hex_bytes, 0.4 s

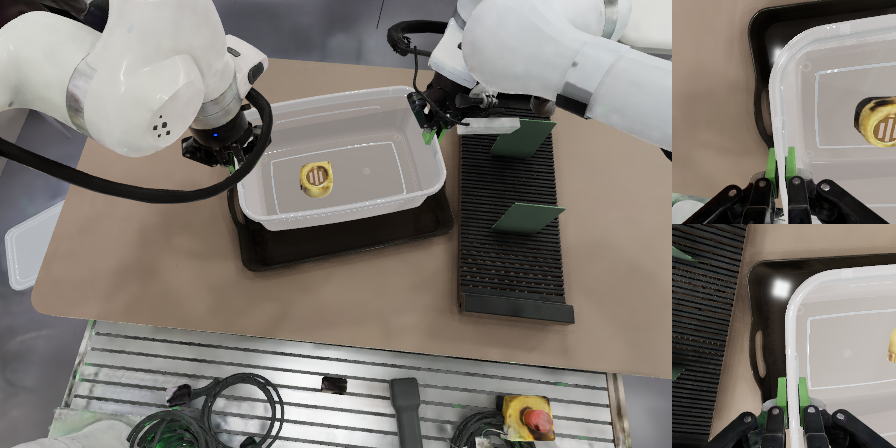R 156 610 396, -14 97 -17, -97 -17 -17, 9. L -162 613 339, 1 100 0, 98 -1 18, 10. Camera 889, -1 93 36, 100 1 0

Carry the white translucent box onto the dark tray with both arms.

7ED7EF86C800800800FFD7FE800870800800800FEC
